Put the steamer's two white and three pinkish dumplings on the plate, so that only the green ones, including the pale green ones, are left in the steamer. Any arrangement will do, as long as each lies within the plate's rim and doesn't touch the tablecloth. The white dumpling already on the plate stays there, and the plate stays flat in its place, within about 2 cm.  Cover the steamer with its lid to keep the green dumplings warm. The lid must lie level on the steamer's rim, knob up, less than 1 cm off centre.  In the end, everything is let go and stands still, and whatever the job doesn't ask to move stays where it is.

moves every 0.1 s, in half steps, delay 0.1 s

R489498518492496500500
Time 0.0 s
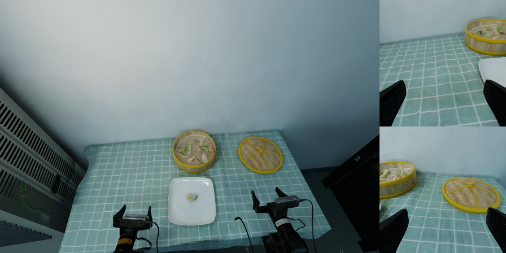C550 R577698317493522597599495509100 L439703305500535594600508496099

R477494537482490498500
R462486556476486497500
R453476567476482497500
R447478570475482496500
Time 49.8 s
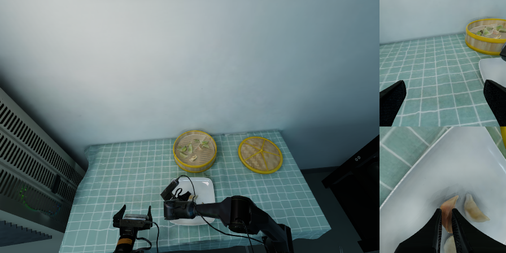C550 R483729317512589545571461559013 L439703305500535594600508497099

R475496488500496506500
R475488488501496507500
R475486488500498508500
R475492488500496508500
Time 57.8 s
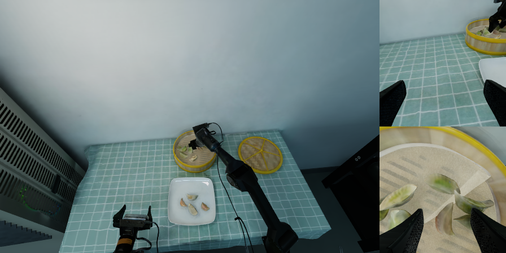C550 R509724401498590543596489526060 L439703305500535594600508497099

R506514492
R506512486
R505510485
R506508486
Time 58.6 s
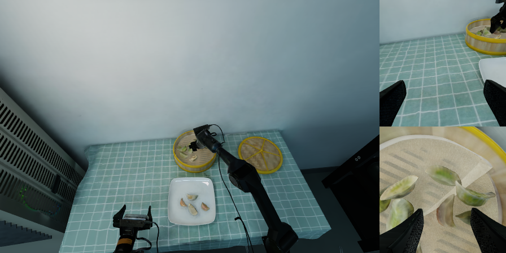C550 R510724398497590543596491526060 L439703305500535594600508497099

R499476463500502497494
R499486469500502497488
R499494484501502499488
R504504499501502499493
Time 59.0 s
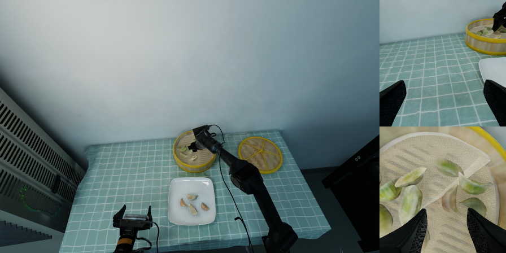C550 R508720393497591542596491526048 L439703305500535594600508497099

R508508503
R508506503
R508506503
R506506503
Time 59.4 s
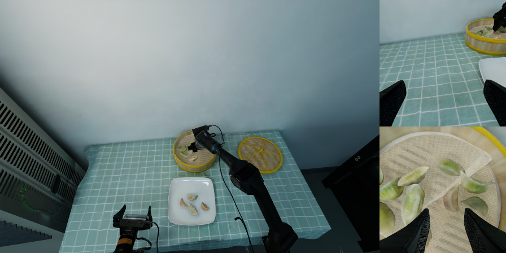C550 R508720393498591542596491526044 L439703305500535594600508497099

R504504502
hold
hold
hold
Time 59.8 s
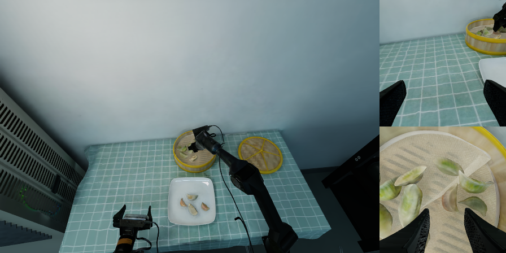C550 R509720393498590543596490525044 L439703305500535594600508497099

hold
R499508517500500500494
R497516532500500500494
R500518535499500499495
R506526527
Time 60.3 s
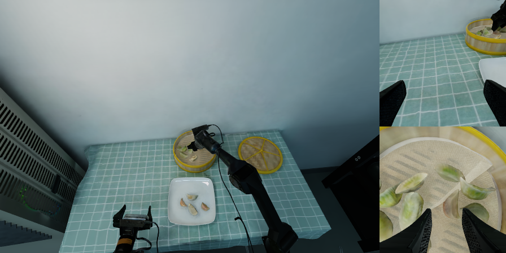C550 R508721396498590544596490525038 L439703305500535594600508497099

R505528517
R502526511
R501522507
R501516507
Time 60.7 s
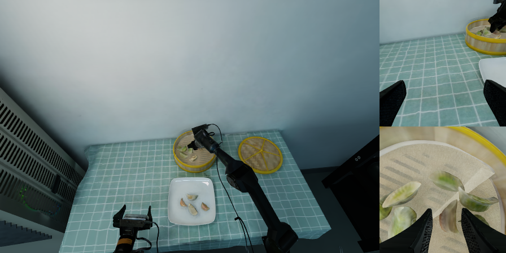C550 R508725399499590544596489525036 L439703305500535594600508497099

R501516501
R503518497
R503522494
R502516496
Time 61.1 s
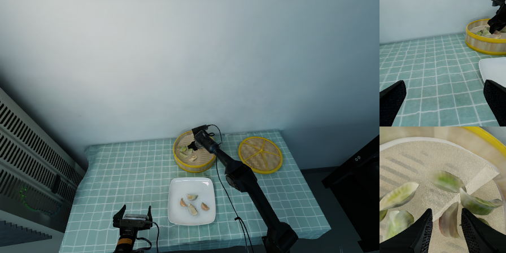C550 R508727400499590544596488525036 L439703305500535594600508497099

R502512496
R502512496
R502512496
R502512496
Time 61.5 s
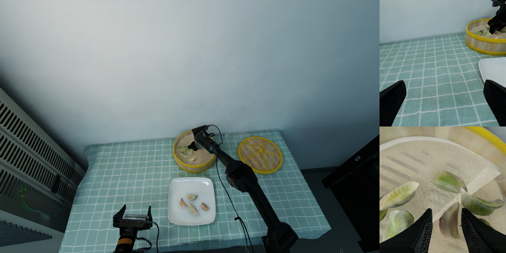C550 R508727400499590544596489526036 L439703305500535594600508497099

R502512496
R502512496
R502510496
R503510497
R503510497
R503510497
R503508497
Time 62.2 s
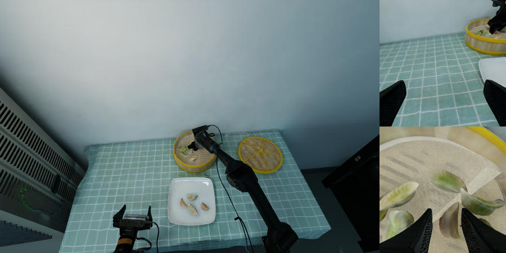C550 R508727400498590544596490525036 L439703305500535594600508497099

R503508497
R503508497
R503508497
R501506499499500499494
R501504499499500499494
R503504497499500499488
R504504499499500499488
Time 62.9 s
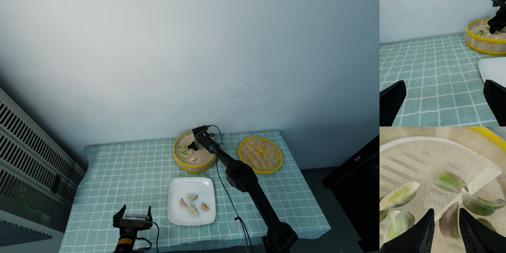C550 R508728400498590544596490525029 L439703305500535594600508497099

R503504497499500499488
R504504499499500499488
R504504499500500497489
R504504499500500497494
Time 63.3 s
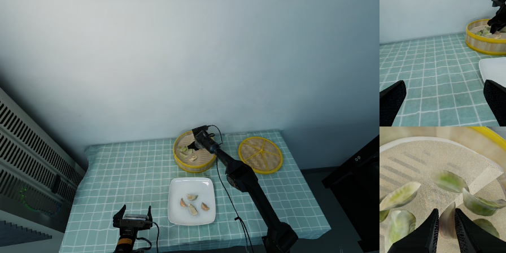C550 R507728400497590544596491525020 L439703305500535594600508497099

R504504499499500499494
R504504499499500499494
R504504499500500497504
R504502499
R504502499
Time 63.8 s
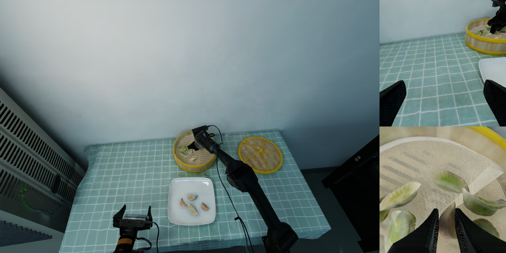C550 R507728400497590544596491526020 L439703305500535594600508497099

R504502499
hold
hold
hold
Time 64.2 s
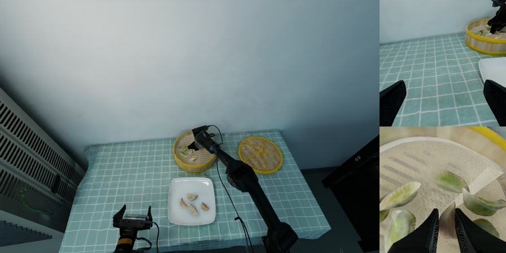C550 R507728400497590544596491526020 L439703305500535594600508497099

R503468494501500499500
R505432490504500502500
R505394479508502503500
R498354477514502506500
R489354467518506511500
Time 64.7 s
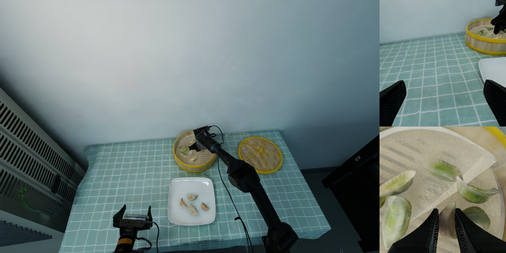C550 R511724396500591540596489525020 L439703305500535594600508497099

R485374451518512511500
R482414433514516509500
R479436427512518508500
R479444427512520508500
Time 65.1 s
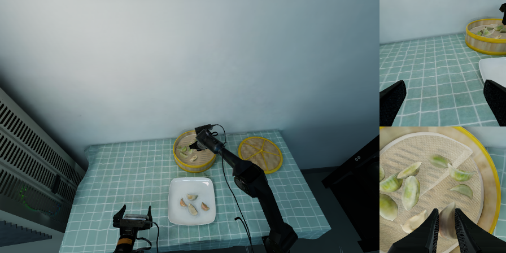C550 R512712386503591542598489516020 L439703305500535594600508497099

R478444428514520509500
R479446430514520509500
R479448430514520509500
R481458428511520509500
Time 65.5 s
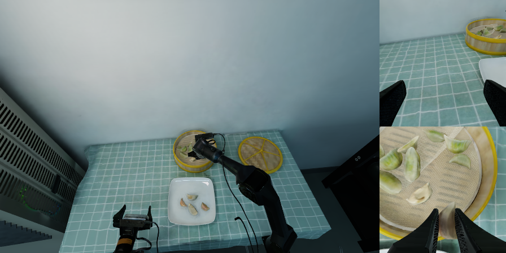C550 R511710374510590542599487505020 L439703305500535594600508497099

R482464424510522508500
R484476426510522508500
R485484427510520508500
R485496433508518509500
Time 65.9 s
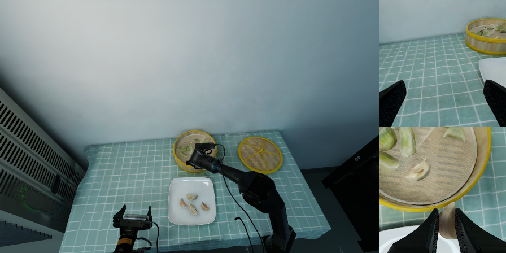C550 R510711359516590541599486491020 L439703305500535594600508497099

R485504436507518507500
R483512440507516507500
R481516444508516509500
R480524454508512509500
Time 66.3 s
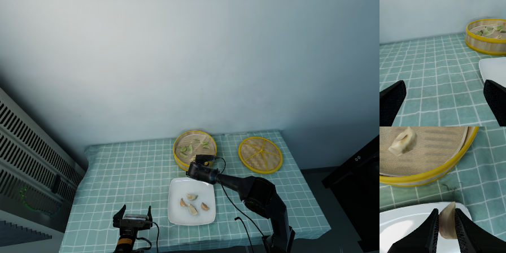C550 R511718346523590538597484480020 L439703305500535594600508497099

R475524466508510512500
R474514480508504512500
R475516493507502510500
R474516502507498510500
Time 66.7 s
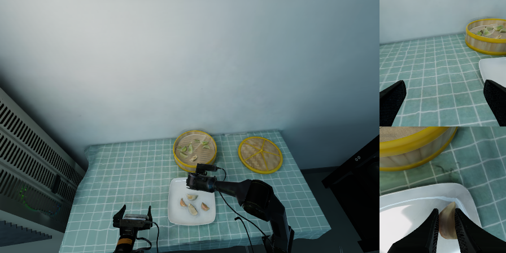C550 R511725340526590537595484473020 L439703305500535594600508497099

R476514506507498510500
R476510506507496510500
R474504507508496509500
R474494507508496509500
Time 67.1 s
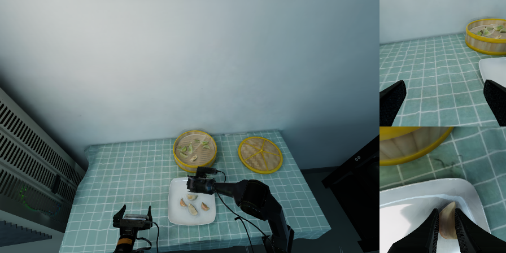C550 R512731339526590536595484472020 L439703305500535594600508497099

R474492507507496510500
R473492506507496510500
R474496507507494510500
R474498507505496509500
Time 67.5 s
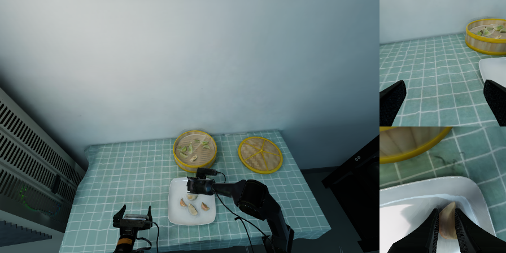C550 R512733339526589537595485472020 L439703305500535594600508497099

R474498507505496509500
R476496506504496507500
R476496506504496507500
R476496506504494507500
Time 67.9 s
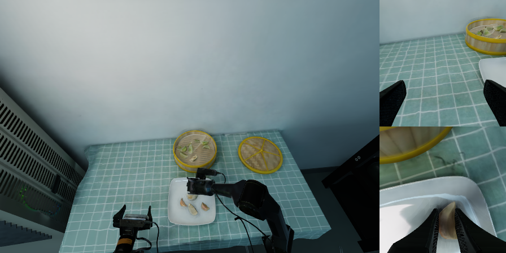C550 R512733339526589537595485472020 L439703305500535594600508497099

R476496506504494507500
R477496507504494507500
R477496507504496507500
R476494506504496507500
R476496506504494507500
R476496506504494507514
R477496507504496507514
R477494507504496507509
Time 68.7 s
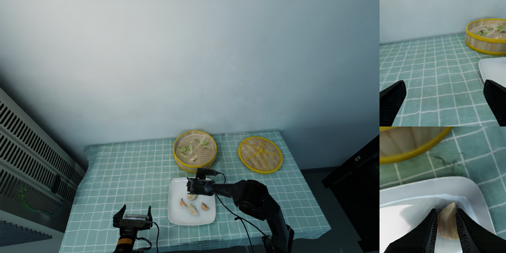C550 R512733339526589538595484472028 L439703305500535594600508497099

R477496505502496509500
R477496505502496509500
R477496505502496509500
R477464505502496509500
R477432505502496509500
R474402521502500514505
R471378537502504520505
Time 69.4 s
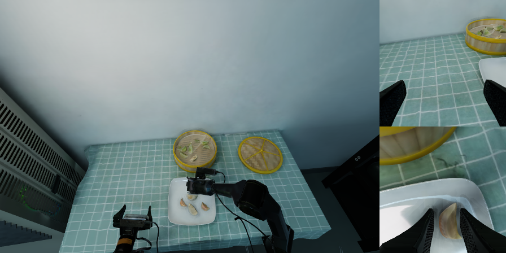C550 R511730340525589538595485473034 L439703305500535594600508497099

R473388554502508526508
R477406564499510528506
R478420568499512528509
R477426570497512530506
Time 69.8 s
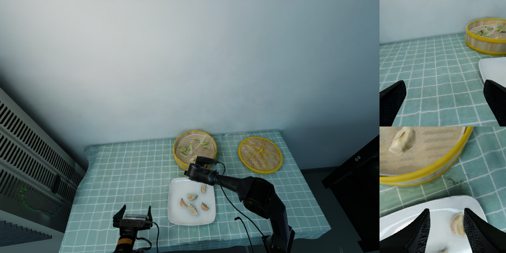C550 R508718348517592536595495469044 L439703305500535594600508497099

R475436571497512530508
R475444574497512530505
R475454577497512530505
R477460575497512530500
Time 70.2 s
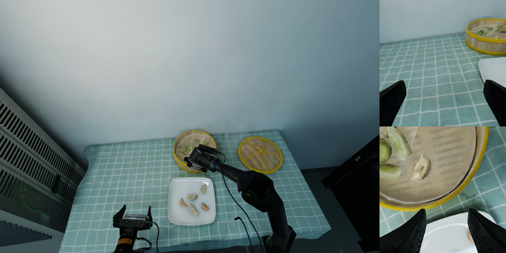C550 R505711360507594532592506461053 L439703305500535594600508497099

R481466553499506523500
R481474544499506520500
R480480540501504518500
R481480542501504518500
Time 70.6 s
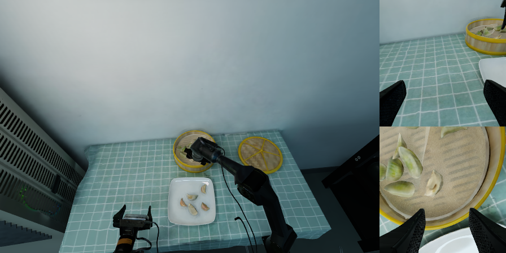C550 R504711369500596529588513455055 L439703305500535594600508497099

R483480537501504516500
R486472526504502513500
R486474518504500510500
R487476515505500509500
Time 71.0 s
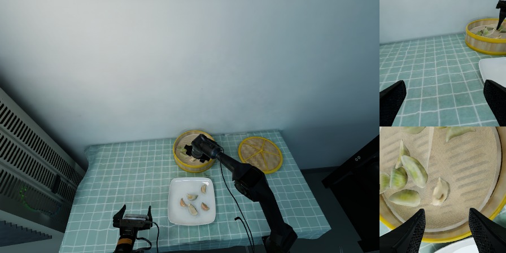C550 R503714374497596527586516452055 L439703305500535594600508497099

R486478518504500507500
R486480518504500507500
R488480516502500509500
R488480516502500509500
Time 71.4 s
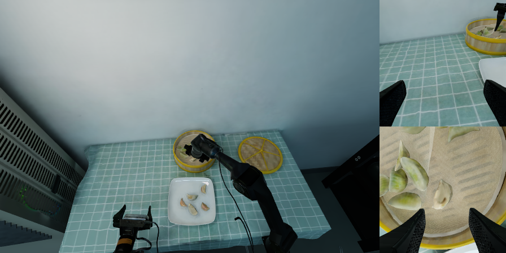C550 R502716375496597526586516451055 L439703305500535594600508497099

R488474514505500509500
R488468511507498507500
R490464509507498507500
R490464507507498507500
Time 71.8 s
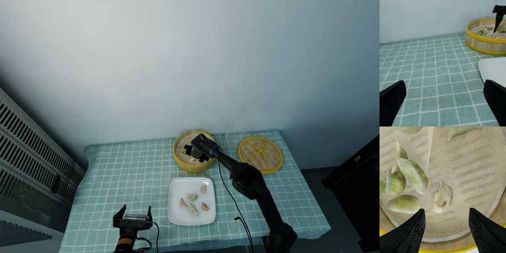C550 R502717376496597525585516450055 L439703305500535594600508497099

R490466507505498506500
R491464508505498506500
R491468505505498506500
R494476503504500504500
R497484503
R500492500
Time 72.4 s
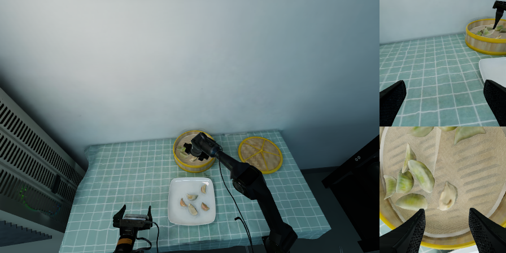C550 R501714377494596527585519451055 L439703305500535594600508497099

hold
hold
hold
hold
